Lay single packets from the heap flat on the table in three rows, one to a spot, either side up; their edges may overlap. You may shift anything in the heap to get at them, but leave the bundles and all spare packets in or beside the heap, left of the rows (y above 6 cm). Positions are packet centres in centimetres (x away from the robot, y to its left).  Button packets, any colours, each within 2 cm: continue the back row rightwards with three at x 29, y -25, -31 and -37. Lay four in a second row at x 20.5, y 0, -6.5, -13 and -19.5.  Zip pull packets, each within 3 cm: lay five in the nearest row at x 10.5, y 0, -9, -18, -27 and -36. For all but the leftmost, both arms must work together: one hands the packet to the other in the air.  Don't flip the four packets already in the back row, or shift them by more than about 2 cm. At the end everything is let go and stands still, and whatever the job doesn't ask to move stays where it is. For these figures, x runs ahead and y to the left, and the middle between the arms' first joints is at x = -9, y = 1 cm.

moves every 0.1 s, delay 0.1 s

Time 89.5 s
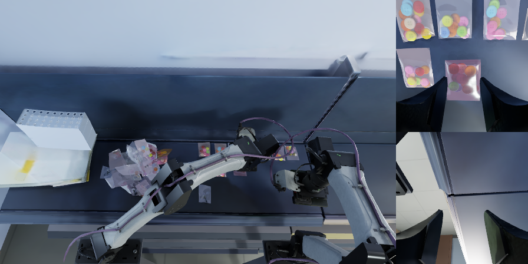C558 R600700308499600500510501600058 L547718343504587549600497498045

L495514504504498504500
L494517503503498505500
L496515504504499503500
L498514506504499503500
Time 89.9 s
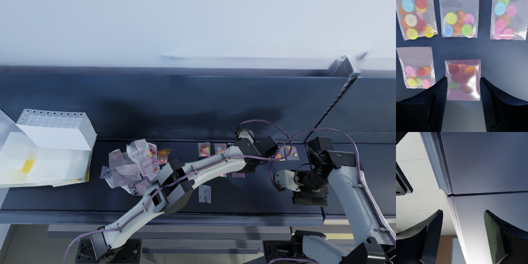C558 R600700308499600500510501600058 L546720342502588548600499499045

L497513505504499503500
L500506507505499502500
L499506507505499502500
L498506506505499502500
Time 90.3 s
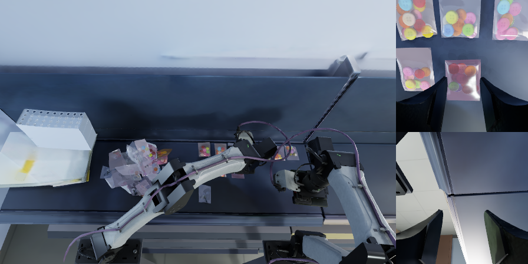C558 R600700308499600500510501600058 L546722342502588548600499499045

L498506506504499502500
L498505505504499503500
L499502505504499502514
L500503504503499501512
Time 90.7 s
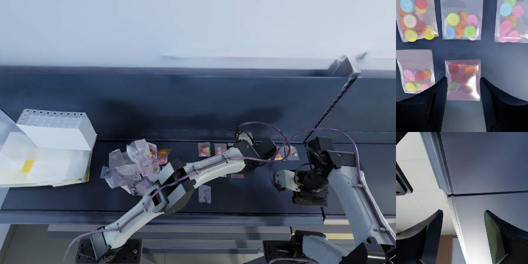C558 R600700308499600500510501600058 L545723343500587550600501499049

L501503502502500501508
L501504501
L500504500
hold
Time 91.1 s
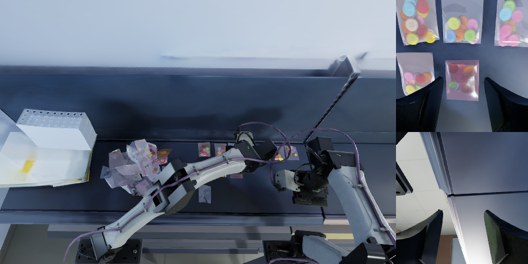C558 R600700308499600500510501600058 L545724344499586552600502500058

L501498500
L501496500
L501496500
L501496500
L501496500
L501496500
L501497500
L501497500
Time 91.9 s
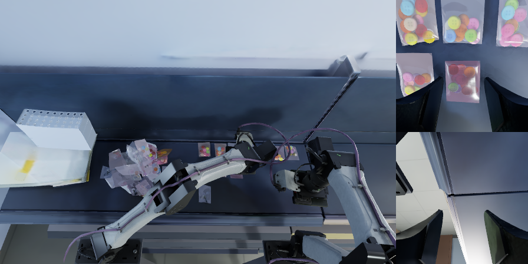C558 R600700308499600500510501600058 L545724344499586552600502500058

L500498500
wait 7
L499490499
L499480499
L499467500
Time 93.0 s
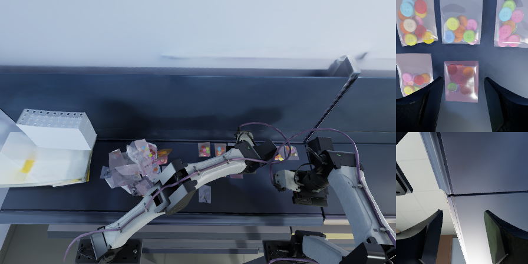C558 R600700308499600500510501600058 L546722344499585552600501500058

L497458499
L487464497498503502511
L478473495497506504511
L471484493496508505507
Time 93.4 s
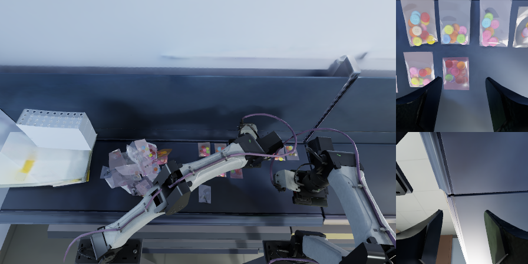C558 R600700308499600500510501600058 L546712344502585553600499498068

L471482495497509503500
L475480501499509499500
L481481506501509495500
L482485506501510495500
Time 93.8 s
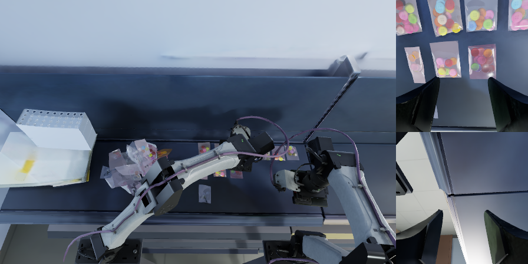C558 R600700308499600500510501600058 L535711341499587549599507489068

L482488505501511495500
L481488505501513495500
L478488505501514494500
L476487505501515494500
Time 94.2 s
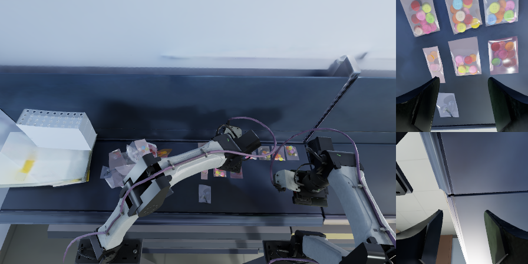C558 R600700308499600500510501600058 L526711341503588547597508479068

L474487506501516494500
L472487505502518494500
L471489504502519495500
L470490504502520495500
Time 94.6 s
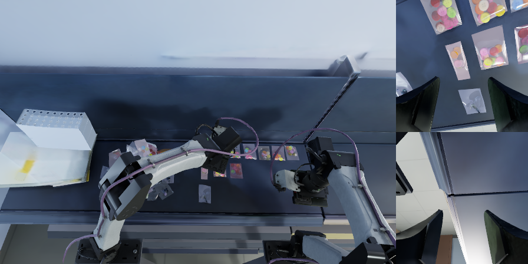C558 R600700308499600500510501600058 L513711340509589544594508466068

L471490504502520495500
L470491504502521495500
L469491503502521496500
L470492502502521496500
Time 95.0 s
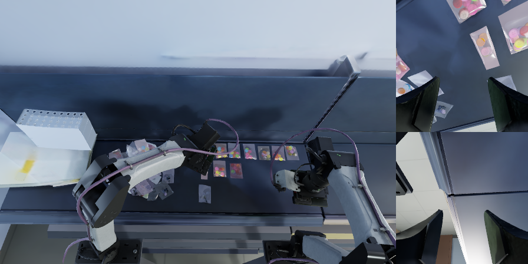C558 R600700308499600500510501600058 L499710341515590540587507451068

L469493501502521496500
L469495501502522496500
L468496500502522496500
L469497500502522496500
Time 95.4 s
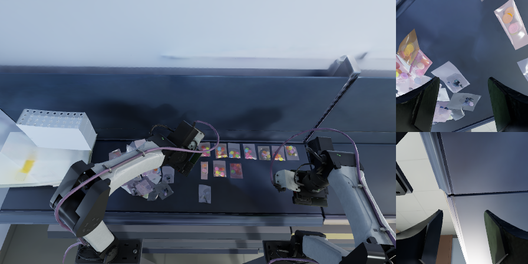C558 R600700308499600500510501600058 L486710341521591536578507437068

L469498499502522496500
L472499500502522496500
L475500499503520496500
L482500499503518496500
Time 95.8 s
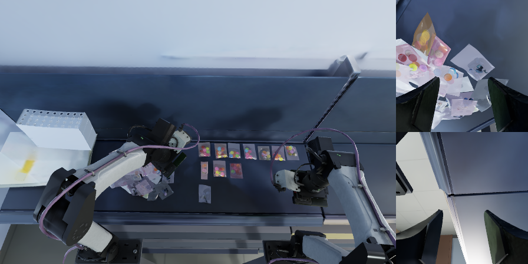C558 R600700308499600500510501600058 L473711341525592531567507426068

L487500498503516496500
L491498500503514496500
L492498499502511496500
L494498498502509496500
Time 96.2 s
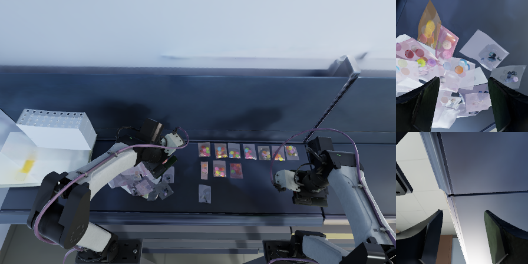C558 R600700308499600500510501600058 L468712341529591529558507419068

L496498497501508496500
L496499496501507496500
L495499496501507496500
L494500495500506496500
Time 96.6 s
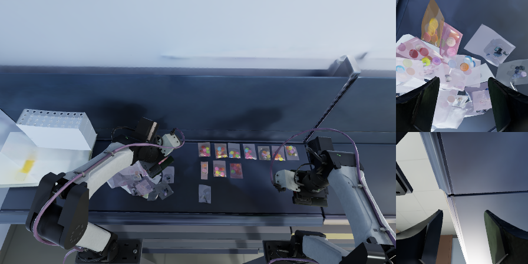C558 R600700308499600500510501600058 L465713341530591528554508416068

L496499495500505496500
L499498495500504496500
L501498494500504496500
L502498494500503496500
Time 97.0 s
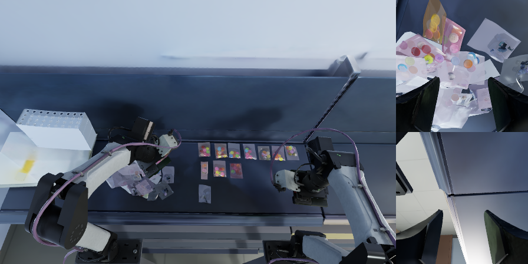C558 R600700308499600500510501600058 L464713341531591527551508415068

L502498494500502496500
L502498494500502496500
L502498494500501496500
L502498496500501497500
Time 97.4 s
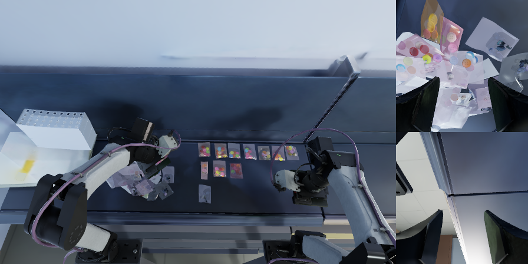C558 R600700308499600500510501600058 L464713340533591527550507414068

L502498498
hold
hold
hold
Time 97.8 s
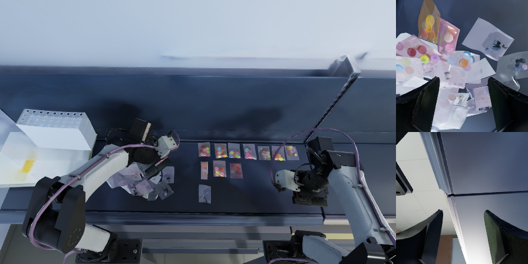C558 R600700308499600500510501600058 L464713340535590526550506414068

hold
L500508501
L500514502
L500516504
L502516507
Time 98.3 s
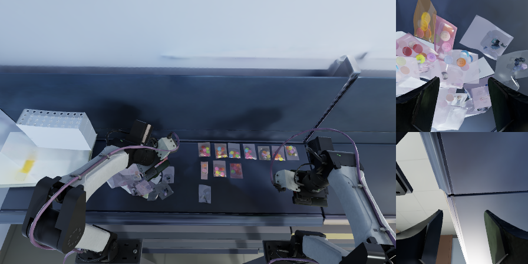C558 R600700308499600500510501600058 L464715338534590526550505414068

L502516508
L502518507
L502516506
L502511506
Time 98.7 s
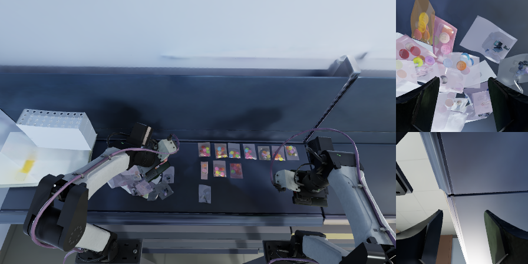C558 R600700308499600500510501600058 L464718339535590526550506414068

L502508506
L501508505
L501508504
L501508503
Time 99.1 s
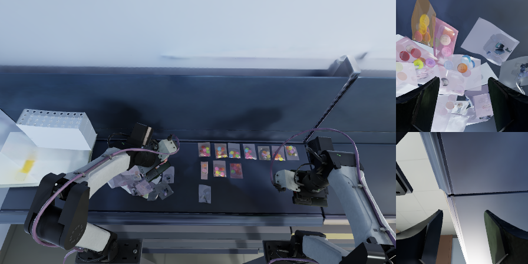C558 R600700308499600500510501600058 L464718340535590527550507414068

L501507502
L500507502
L500508501
L500509500
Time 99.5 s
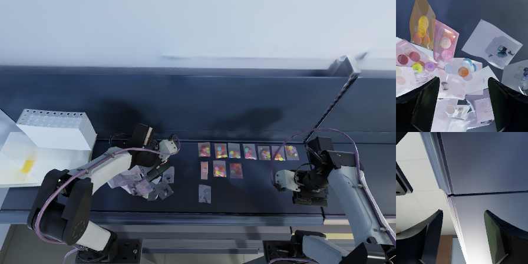C558 R600700308499600500510501600058 L465721340535590527550506414068

L500507500
L500504501
L500503501
L500503501
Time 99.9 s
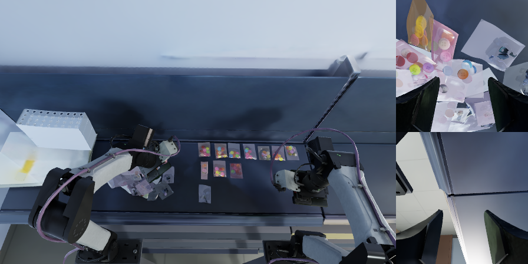C558 R600700308499600500510501600058 L465722340535590527550506414068

L500503500
L500503500
L500502500
L500502500500500500495
L500502500500500500495
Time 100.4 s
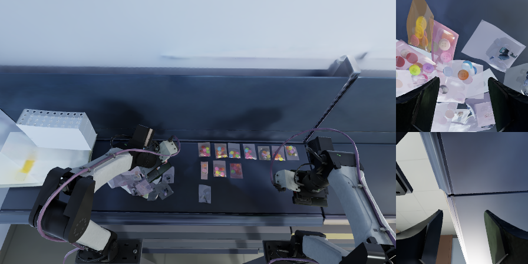C558 R600700308499600500510501600058 L465722341535590527550507414067

L500502499500500500494
L499501498499500500494
L499500498499500500494
L500497500500500499494
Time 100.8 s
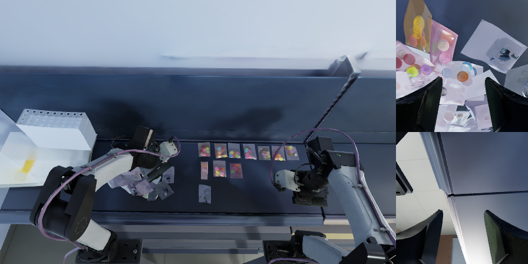C558 R600700308499600500510501600058 L465723340535590526550506414058

L500496501501500499494
L500496500501500499494
L500496500500500499494
L500497500500500499495
